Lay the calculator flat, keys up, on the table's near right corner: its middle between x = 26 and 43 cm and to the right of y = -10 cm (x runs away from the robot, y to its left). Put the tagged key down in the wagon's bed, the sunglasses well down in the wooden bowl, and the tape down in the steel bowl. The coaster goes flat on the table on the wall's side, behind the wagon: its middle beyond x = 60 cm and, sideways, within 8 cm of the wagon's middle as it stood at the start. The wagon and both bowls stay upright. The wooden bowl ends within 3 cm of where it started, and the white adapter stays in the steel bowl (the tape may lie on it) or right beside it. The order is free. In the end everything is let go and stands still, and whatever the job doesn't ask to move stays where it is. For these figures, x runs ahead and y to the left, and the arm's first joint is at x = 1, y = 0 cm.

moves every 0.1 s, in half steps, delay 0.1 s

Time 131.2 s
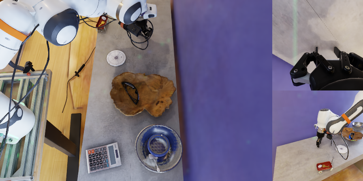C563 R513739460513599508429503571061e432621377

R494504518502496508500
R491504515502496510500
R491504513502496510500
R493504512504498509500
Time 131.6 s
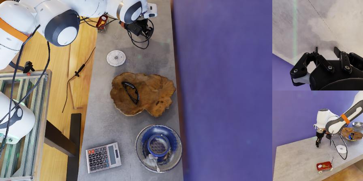C563 R513739461512599508429503571061e432622378

R493504512504498507500
R490504511504498507500
R492504510504496507500
R492504510504496507500
R492504510504496507500
R492504510504498507500
R492504510504498507500
R492504510502498508500
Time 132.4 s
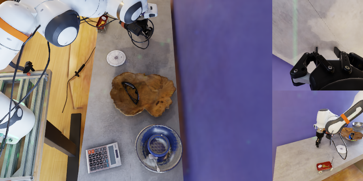C563 R513739461512599508429503571061e432622378

R494502510501498506500
R494502510501498506500
R494502508501498506500
R494502508501498506500
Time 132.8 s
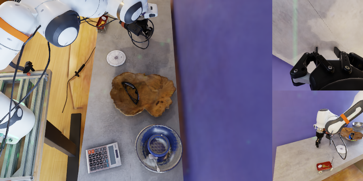C563 R513739461511599508429502571061e432623378

R494502508501498506500
R494502508501498506500
R492502508501498506500
R492502508501498506500
R493502506
R495502505
R497502505
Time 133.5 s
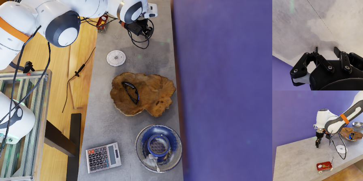C563 R513739462511599509429501570061e432623378

R497500505
R497500505
R497500503
R495500503
R495502503
R495502503
R495502503
R495500503
R483474490
R471448476499498506500
R457428457498498507500
R440412439496498507500
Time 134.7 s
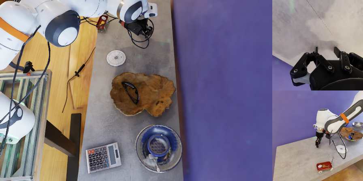C563 R512738462510599509429501570061e432621378

R425418420494498510500
R411430406494498510500
R409446405496498509500
R406458402498498507500
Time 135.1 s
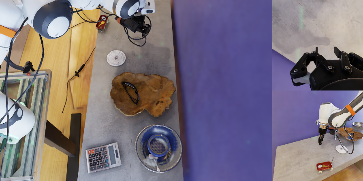C563 R506728455507600506428501570061e430608374

R406464402498498507500
R408468403497498505500
R406466404
R406464404499498504500
